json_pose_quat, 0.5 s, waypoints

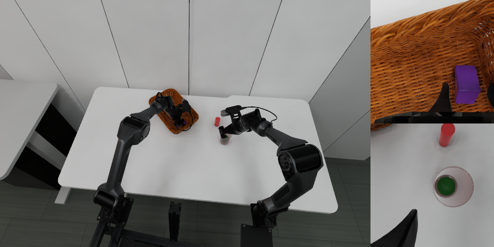R 346 -192 157, 32 10 -94, 30 -95 0, 99. L 478 64 44, 14 -31 -94, -92 -40 0, 51. Camera -179 -1 1012, 55 3 -83, 4 -100 -2
{"right": {"position": [0.346, -0.192, 0.157], "rotation": [0.028, -0.974, -0.150, -0.169], "gripper": 0.099}, "left": {"position": [0.478, 0.064, 0.044], "rotation": [0.095, 0.823, -0.541, 0.146], "gripper": 0.051}}

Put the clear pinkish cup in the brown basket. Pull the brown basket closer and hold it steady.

{"right": {"position": [0.345, -0.192, 0.156], "rotation": [0.029, -0.974, -0.150, -0.170]}, "left": {"position": [0.433, 0.068, 0.109], "rotation": [0.023, 0.851, -0.505, 0.141], "gripper": 0.052}}
